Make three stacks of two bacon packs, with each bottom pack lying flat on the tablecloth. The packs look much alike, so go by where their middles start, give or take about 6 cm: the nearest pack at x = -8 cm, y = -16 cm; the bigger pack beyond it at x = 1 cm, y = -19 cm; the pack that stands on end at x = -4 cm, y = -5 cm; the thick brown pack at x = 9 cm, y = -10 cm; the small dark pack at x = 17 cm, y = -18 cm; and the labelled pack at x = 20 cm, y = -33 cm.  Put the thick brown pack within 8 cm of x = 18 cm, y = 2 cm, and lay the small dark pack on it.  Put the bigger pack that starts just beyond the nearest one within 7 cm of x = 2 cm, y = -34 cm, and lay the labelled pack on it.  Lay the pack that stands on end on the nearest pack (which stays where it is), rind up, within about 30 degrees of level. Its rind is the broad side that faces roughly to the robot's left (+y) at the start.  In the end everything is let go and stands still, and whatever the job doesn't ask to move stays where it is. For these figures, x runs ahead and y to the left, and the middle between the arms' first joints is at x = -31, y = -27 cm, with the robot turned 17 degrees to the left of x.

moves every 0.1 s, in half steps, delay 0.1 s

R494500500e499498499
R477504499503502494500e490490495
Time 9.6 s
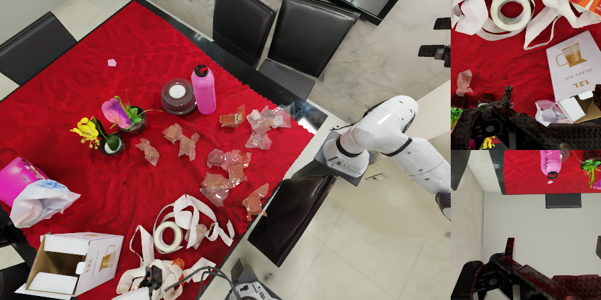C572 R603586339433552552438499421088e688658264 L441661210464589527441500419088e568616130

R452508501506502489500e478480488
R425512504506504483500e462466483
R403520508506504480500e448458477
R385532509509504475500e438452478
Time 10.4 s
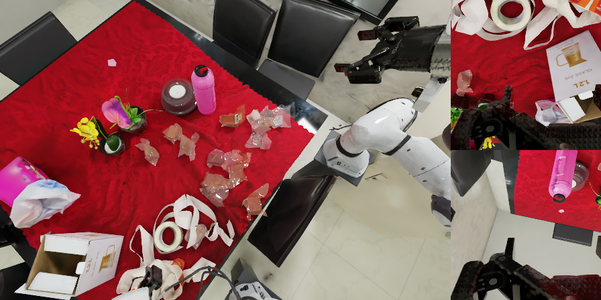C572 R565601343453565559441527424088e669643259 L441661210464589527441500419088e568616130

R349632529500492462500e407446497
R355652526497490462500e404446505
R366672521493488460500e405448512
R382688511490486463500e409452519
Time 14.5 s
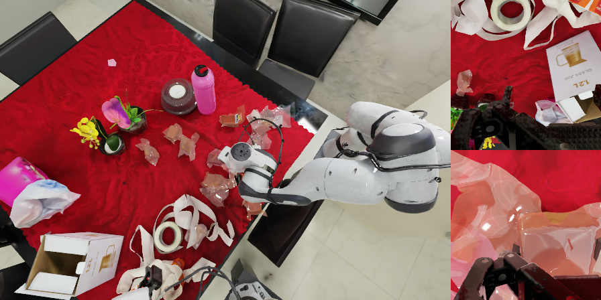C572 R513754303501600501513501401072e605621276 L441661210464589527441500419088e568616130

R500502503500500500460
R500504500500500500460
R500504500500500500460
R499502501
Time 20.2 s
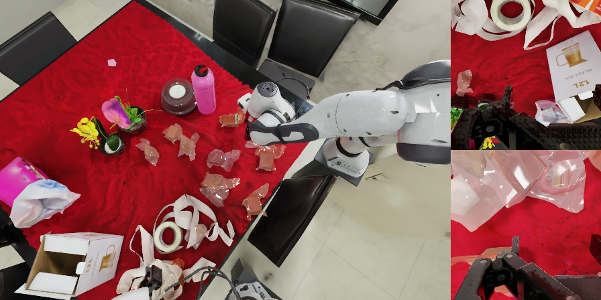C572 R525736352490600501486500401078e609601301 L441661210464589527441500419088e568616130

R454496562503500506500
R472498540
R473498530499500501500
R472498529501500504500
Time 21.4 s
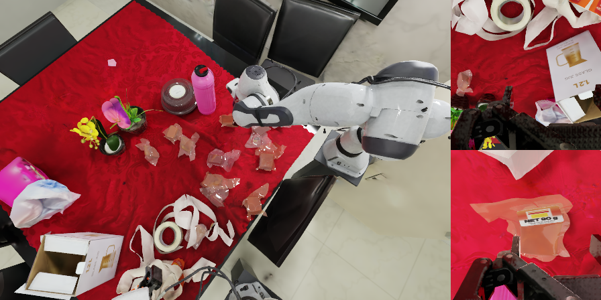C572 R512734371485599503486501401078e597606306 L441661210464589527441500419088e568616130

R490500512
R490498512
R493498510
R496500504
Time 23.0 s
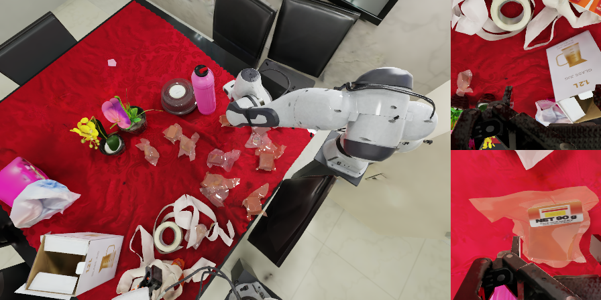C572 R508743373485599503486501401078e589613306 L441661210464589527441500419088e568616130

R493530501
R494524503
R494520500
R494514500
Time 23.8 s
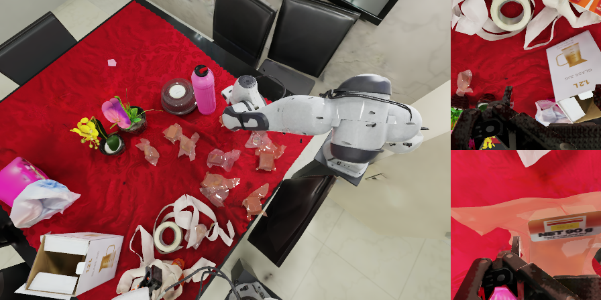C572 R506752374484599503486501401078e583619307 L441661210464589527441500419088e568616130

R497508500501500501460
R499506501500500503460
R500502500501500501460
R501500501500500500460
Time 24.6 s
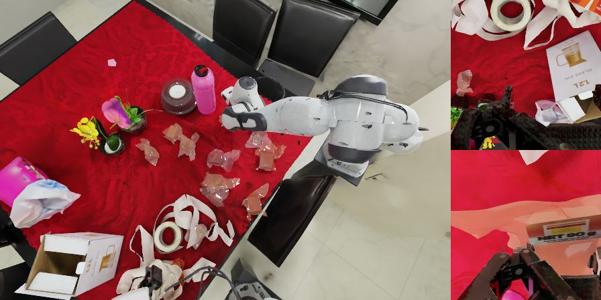C572 R506754374483599503486501401052e582619307 L441661210464589527441500419088e568616130

R503448497
R521428472503500500490
R540430449503500497490
R553460437507500496490
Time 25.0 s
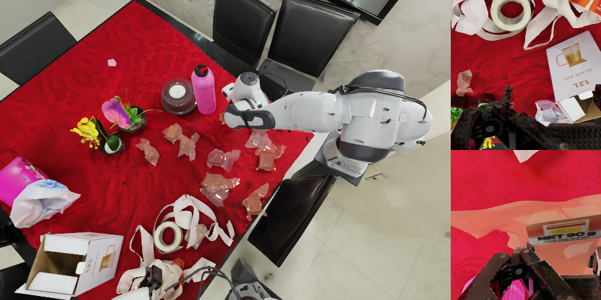C572 R508744371483599503487501401052e589613305 L441661210464589527441500419088e568616130

R550482439509500497490
R547494451507502499490
R547492451504502499490
R546488446504500499490
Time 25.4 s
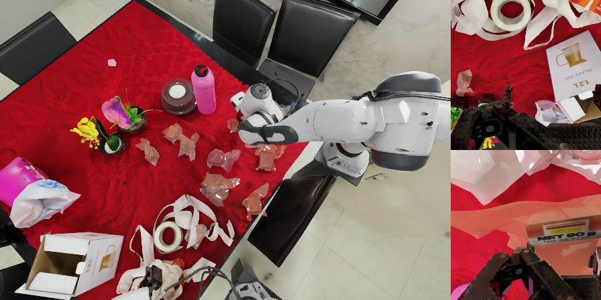C572 R517741358485599508486506401052e601607299 L441661210464589527441500419088e568616130

R544490448507500499490
R544492445507500499490
R544492445506500500490
R546492449504500499490
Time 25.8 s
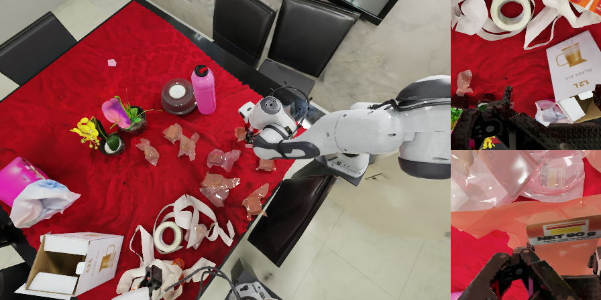C572 R526739347487598512487510401052e612604294 L441661210464589527441500419088e568616130

R546490449504500499490
R546492446506502497490
R544492448507502499490
R544492448507500499490
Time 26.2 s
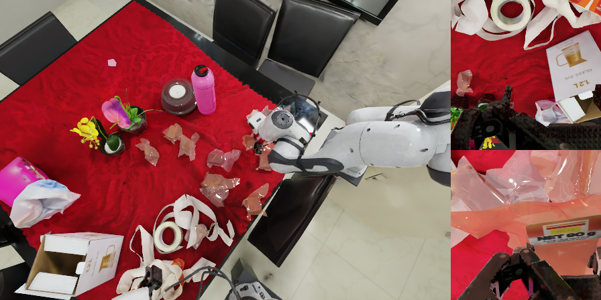C572 R536738336488598515487513402052e625603288 L441661210464589527441500419088e568616130

R543490446506500500490
R544492448504500499490
R540502452
R532508462504502499490
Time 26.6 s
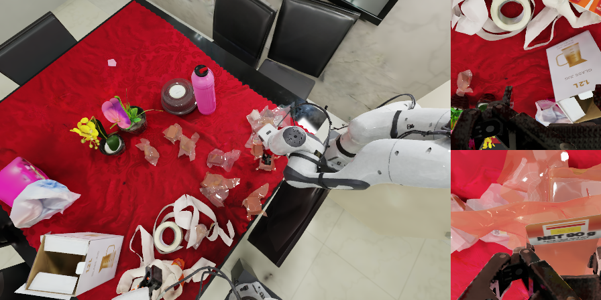C572 R545738324489598519488517402052e639605281 L441661210464589527441500419088e568616130

R524510473e533516480
R518508478
R513506482501500501490
R507512490
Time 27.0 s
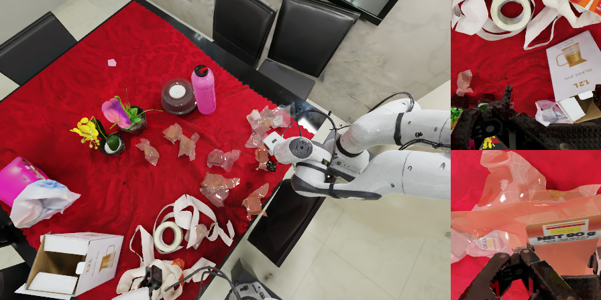C572 R549740318490597520487519403052e645608278 L441661210464589527441500419088e568616130

R501514499
R499516499
R497514497
R497514497
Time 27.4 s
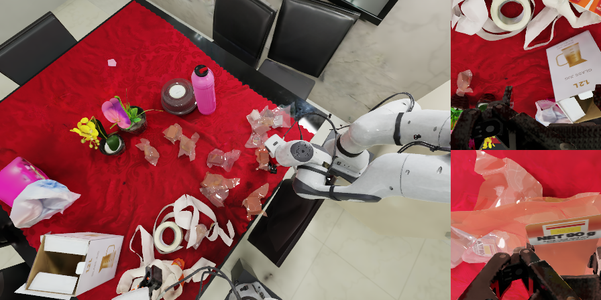C572 R551742318490597521487520403052e645609277 L441661210464589527441500419088e568616130

R499514499e490510490
R497510497e495510488
R496506498
hold
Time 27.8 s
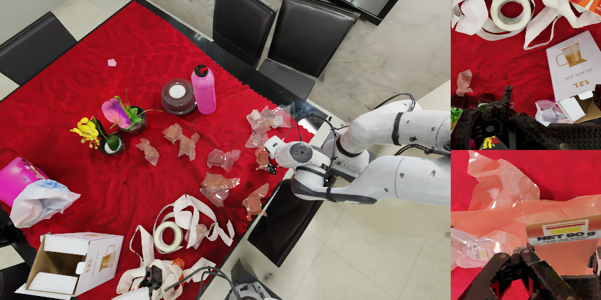C572 R551745317490597521487519403052e643609276 L441661210464589527441500419088e568616130

hold
hold
hold
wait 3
R500498500500500500524
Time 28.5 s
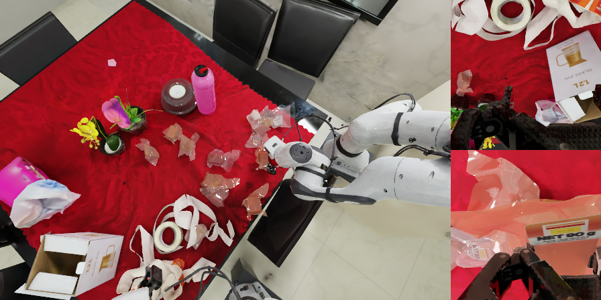C572 R550745317489597521487519403052e642610275 L441661210464589527441500419088e568616130

R500498500500500500524
R500496500500500500524
R501496499501500499518
R506470492501500499509
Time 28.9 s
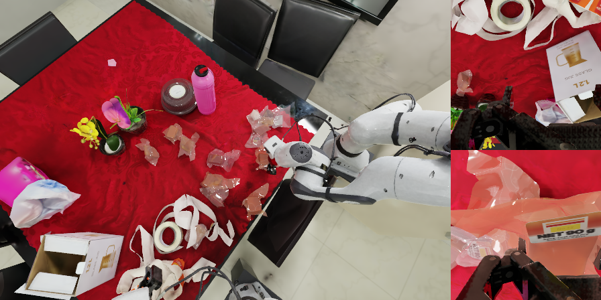C572 R550745317489597521487519403070e644610276 L441661210464589527441500419088e568616130

R508442488
R478430474497506500512
R449440469494514497512
R424470475493516496513e447516476
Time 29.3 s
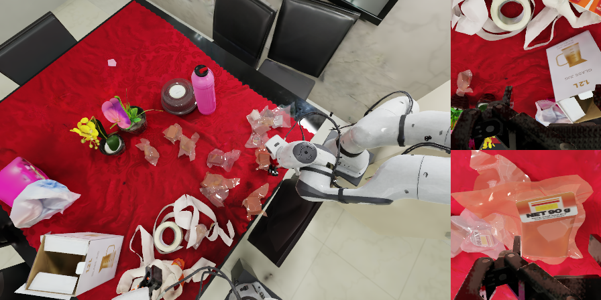C572 R548735313489597520484518403079e651610276 L441661210464589527441500419088e568616130

R426492482493516496505e426512479
R434508482494514497500
R458506482499508499500
R454502483497510497500
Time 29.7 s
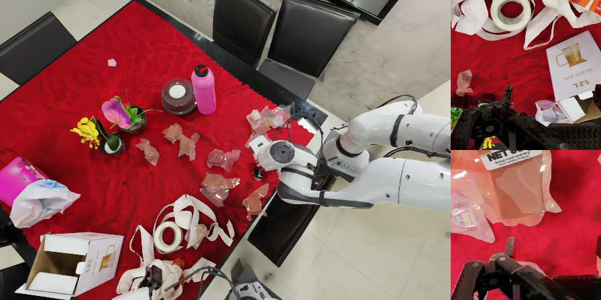C572 R533732309493599515475513404088e639613273 L441661210464589527441500419088e568616130

R448504485497514497500
R429504479494514497500
R452504490497508497500
R457504486497508497500
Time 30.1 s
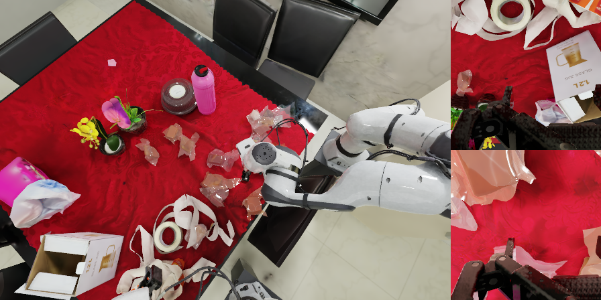C572 R522732306495599512467510406088e629615271 L441661210464589527441500419088e568616130

R450504478496512498500
R427504475494516497500
R451504491496510496500
R455506487497508497500
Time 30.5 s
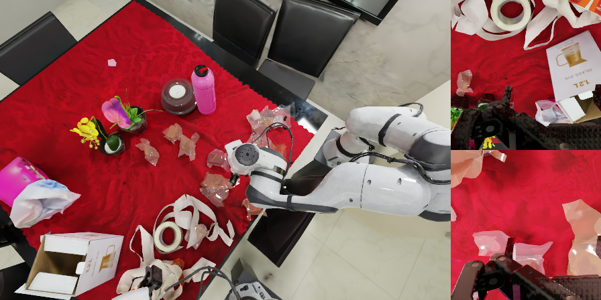C572 R511733302497600509459507409088e619619271 L441661210464589527441500419088e568616130

R450504478496512498500
R430506475494514497500
R451506488496510496500
R458504487496508498500
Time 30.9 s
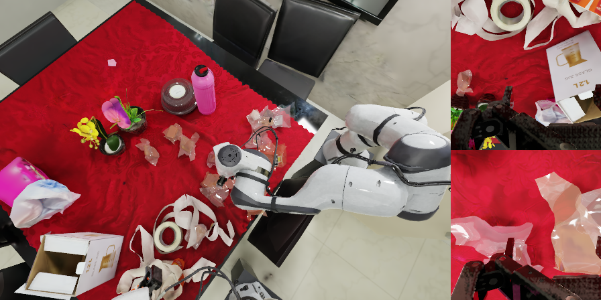C572 R500733299499600506453505412088e610624271 L441661210464589527441500419088e568616130

R461502482497510500500
R453504481496510498500
R461508490497508497500
R471504492497506497500
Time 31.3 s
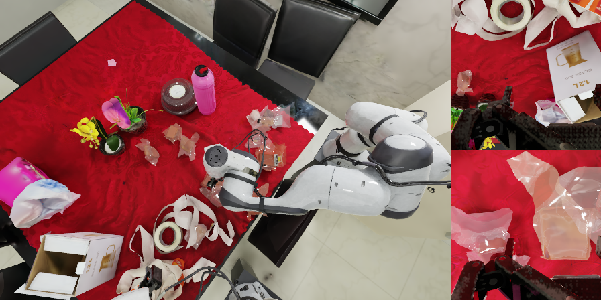C572 R491734296500600503447502415088e603627272 L441661210464589527441500419088e568616130

R488502492
R489502494499504499500
R489504497
R483504494
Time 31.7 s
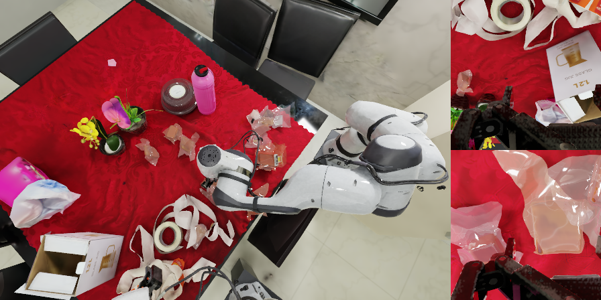C572 R487734295500600501445501417088e600629274 L441661210464589527441500419088e568616130

R486504494500504497500
R487504495
R487502495499504499500
R490502495
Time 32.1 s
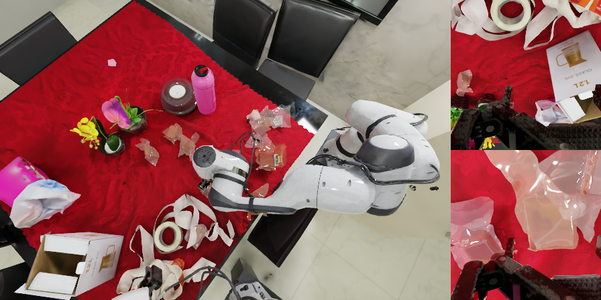C572 R484734294501600501443501418088e597631274 L441661210464589527441500419088e568616130

R496504496
R501504499
hold
hold
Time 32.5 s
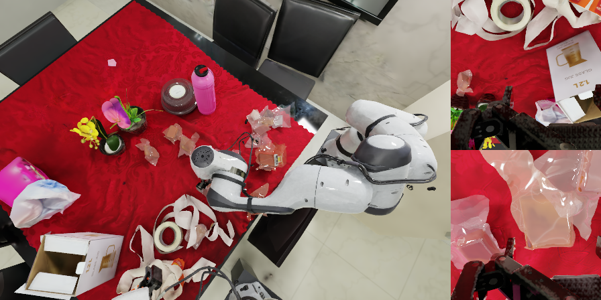C572 R483734293501600500443501418088e596632274 L441661210464589527441500419088e568616130

hold
R500526500
R500550500
R499564501
R496554501
R497538497
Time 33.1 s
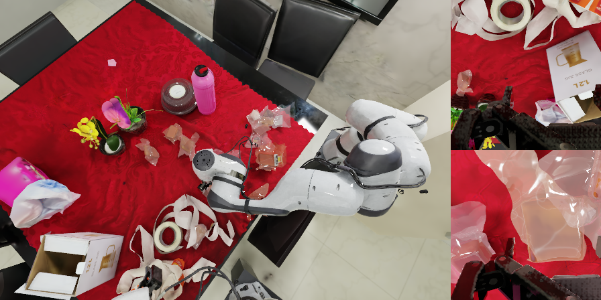C572 R484744294501600501442501418088e594636273 L441661210464589527441500419088e568616130

R497530497
R497524500
R497518500
R497516500
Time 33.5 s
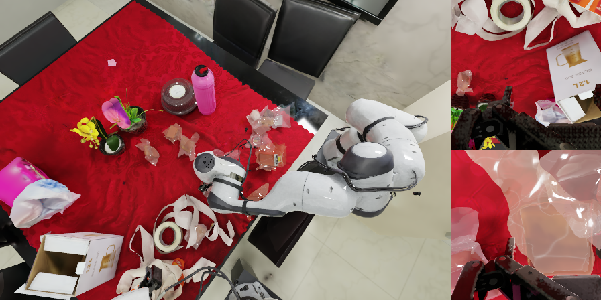C572 R484750293501600501442501418088e593639273 L441661210464589527441500419088e568616130

R499516499
R497516500
R499514499
R497512500
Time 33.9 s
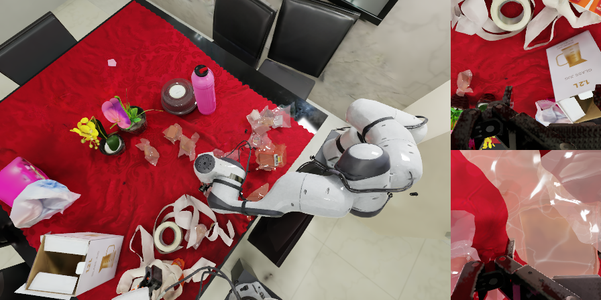C572 R484753293501600501442501418088e592641273 L441661210464589527441500419088e568616130

R497510500500500500460
R497506500500500500460
R499502499500500500460
R500500500500500500460
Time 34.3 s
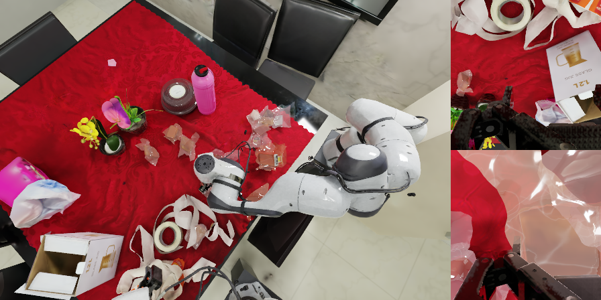C572 R483754293501600501442501418071e592642273 L441661210464589527441500419088e568616130

R501502499500500500460
R501502499500500500460
R501502499500500500460
R500478500500500500460
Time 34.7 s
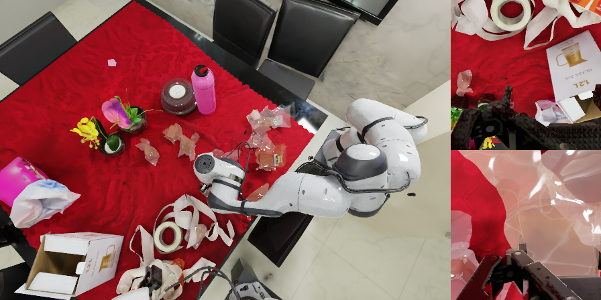C572 R483754293501600501442501418065e592641273 L441661210464589527441500419088e568616130

R500454500
R474432508500492500490
R450428514500484500490
R430460522500480500490
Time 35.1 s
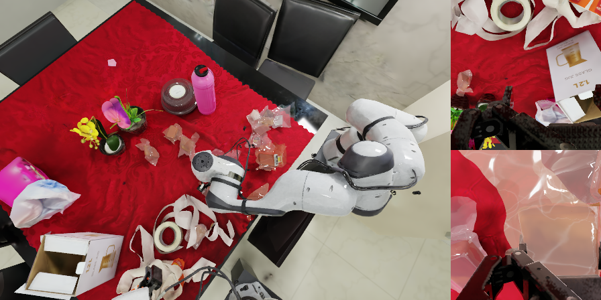C572 R480745294500600501446501416065e591639274 L441661210464589527441500419088e568616130

R427488522500480497490
R433504516501482499490
R432502515501482499490
R432496515500480500490
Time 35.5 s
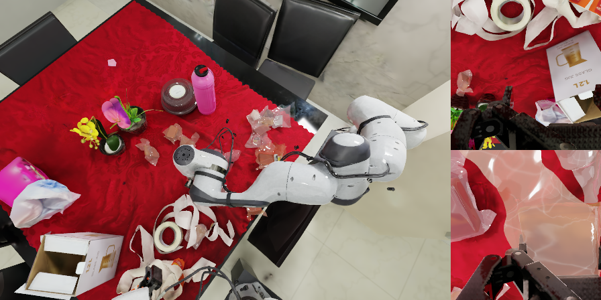C572 R466743298501600501458501409065e581644282 L441661210464589527441500419087e568616130

R433496516499482499490
R447516514500488500490
R466530507501492499490
R479534504503494500490
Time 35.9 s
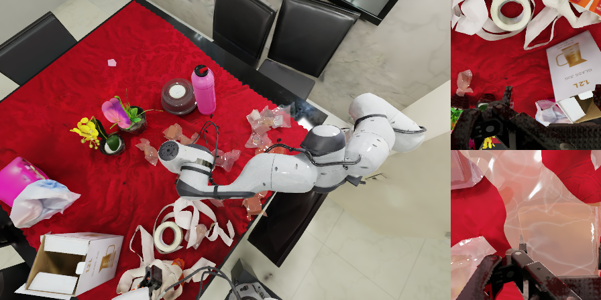C572 R455745301501600500468500405065e572652291 L441661210464589527441500419087e568616130

R480522502500494500490
R484508504
R491508503
R497512500
